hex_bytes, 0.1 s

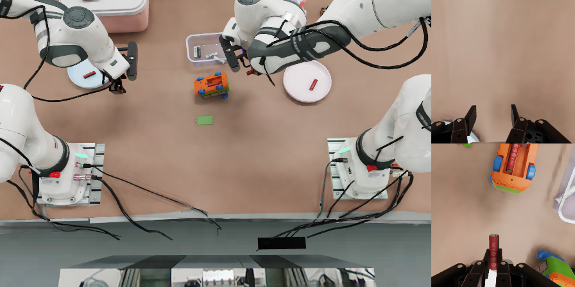R 129 892 534, 15 99 2, -32 3 95, 13. L -348 934 502, -1 100 2, 3 2 -100, 54. Camera 1030, -1 96 28, 100 1 0

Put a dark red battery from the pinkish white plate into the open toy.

91A8187A08177C186CFFF8067FF80080D7FA803660
